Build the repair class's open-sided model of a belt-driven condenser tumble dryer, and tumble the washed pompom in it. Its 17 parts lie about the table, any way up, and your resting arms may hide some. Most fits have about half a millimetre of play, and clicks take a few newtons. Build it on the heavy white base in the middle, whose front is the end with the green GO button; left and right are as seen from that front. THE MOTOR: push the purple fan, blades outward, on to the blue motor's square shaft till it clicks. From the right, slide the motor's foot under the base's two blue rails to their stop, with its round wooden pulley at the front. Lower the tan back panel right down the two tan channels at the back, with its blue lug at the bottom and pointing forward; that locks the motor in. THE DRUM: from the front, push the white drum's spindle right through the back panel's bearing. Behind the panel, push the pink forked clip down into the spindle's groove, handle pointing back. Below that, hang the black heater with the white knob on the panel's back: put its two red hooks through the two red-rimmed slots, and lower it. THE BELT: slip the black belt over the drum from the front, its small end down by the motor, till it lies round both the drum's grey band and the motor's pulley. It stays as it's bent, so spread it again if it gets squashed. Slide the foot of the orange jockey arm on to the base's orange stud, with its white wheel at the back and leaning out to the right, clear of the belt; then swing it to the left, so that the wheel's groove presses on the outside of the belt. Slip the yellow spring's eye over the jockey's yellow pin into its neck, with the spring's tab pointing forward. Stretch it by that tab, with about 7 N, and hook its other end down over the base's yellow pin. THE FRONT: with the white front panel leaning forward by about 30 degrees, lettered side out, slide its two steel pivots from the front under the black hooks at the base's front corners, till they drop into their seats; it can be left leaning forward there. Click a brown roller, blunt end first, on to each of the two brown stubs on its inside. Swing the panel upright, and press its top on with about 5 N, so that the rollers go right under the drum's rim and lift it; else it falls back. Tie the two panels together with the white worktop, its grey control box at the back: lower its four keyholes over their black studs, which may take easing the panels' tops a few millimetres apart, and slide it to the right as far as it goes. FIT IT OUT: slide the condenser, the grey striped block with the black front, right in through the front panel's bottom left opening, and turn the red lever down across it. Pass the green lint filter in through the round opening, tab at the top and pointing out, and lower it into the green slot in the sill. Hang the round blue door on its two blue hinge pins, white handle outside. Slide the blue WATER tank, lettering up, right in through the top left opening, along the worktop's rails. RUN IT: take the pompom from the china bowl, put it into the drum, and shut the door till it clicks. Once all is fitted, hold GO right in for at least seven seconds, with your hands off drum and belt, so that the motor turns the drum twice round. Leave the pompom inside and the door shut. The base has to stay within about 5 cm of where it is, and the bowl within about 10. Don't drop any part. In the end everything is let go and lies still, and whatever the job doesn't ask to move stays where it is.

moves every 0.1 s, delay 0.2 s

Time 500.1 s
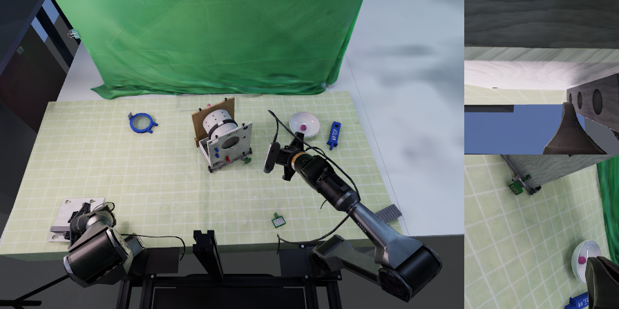C561 R539687354486572568524436573000 L365727301423564503496499400035

L501502501
hold
hold
hold
hold
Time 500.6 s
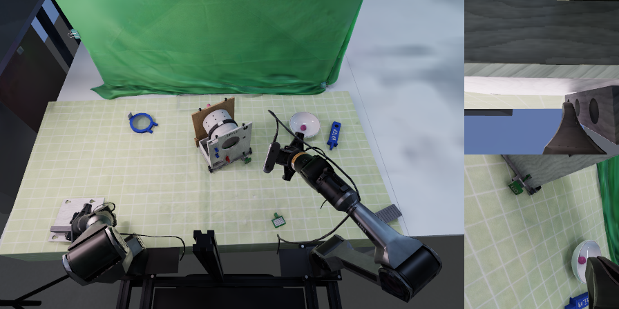C561 R539687354486572568524436573000 L365728301424565503496499400035

L500500500500500500472
L500500500500500500472
L500500500500500500486
L500500500500500500493
L500499500500500500493
L500500500500500500492
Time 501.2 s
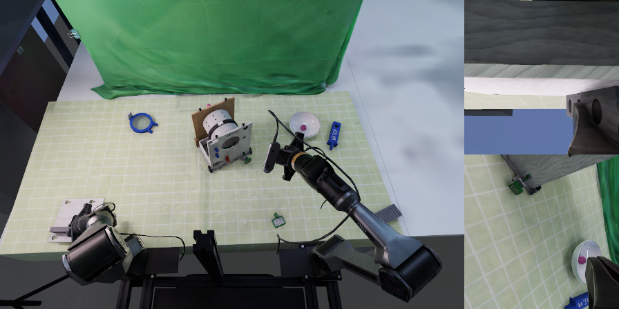C561 R539687354486572568524436573000 L365728301424565503496499400016

hold
hold
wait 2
R498498501500501502500 L500496500
R496497501499502504500 L500492500
R491493504498506511500 L500485499
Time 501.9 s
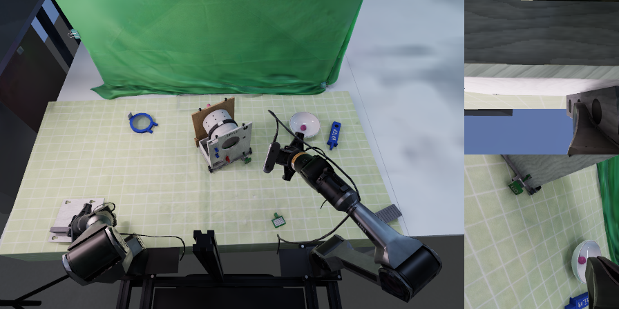C561 R539687354486572568524436573000 L365728301424565503496499400016

R488489506498510517500 L500478500
R485486508498513520500 L499469502
R484487509497513521500 L499464502502499501490
R483488509496513521500 L500463506508495499490
R482487509496512521500 L502465510513491497490
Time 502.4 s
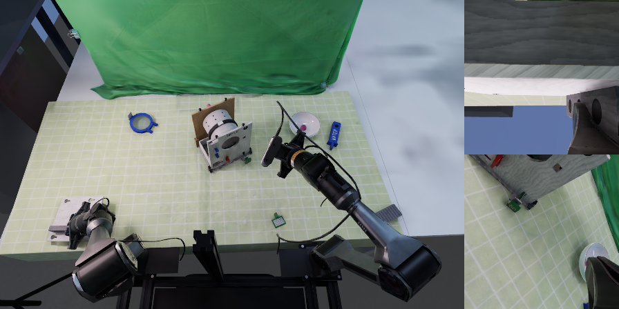C561 R536684355480570568544444570000 L366721301426567503496500400016

R482487510496512522500 L503472515518488496490
R482487510496512521500 L504476517519487495490
R483487509495512521500 L504480517520486495490
R484486509495512521500 L503481518521485495490
R483486509495512522500 L504483518521485494490
